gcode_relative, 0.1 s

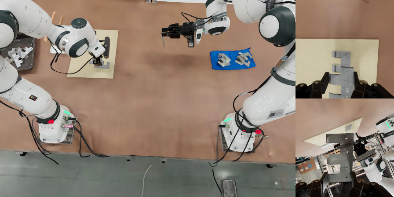R 479 -73 220, -5 98 -19, -93 2 37, 51. L 360 312 75, 9 -4 -100, -100 -3 -9, 52. Camera -285 1 1067, 37 0 -93, 4 -100 2

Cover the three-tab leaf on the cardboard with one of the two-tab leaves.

T1 G91 G1 X0.6 Y3.5 Z0.4 A0.5 B0.4 C0.0 S31.8
T2 G91 G1 X-0.3 Y-0.7 Z-3.7 A-0.2 B0.0 C0.1 S31.8
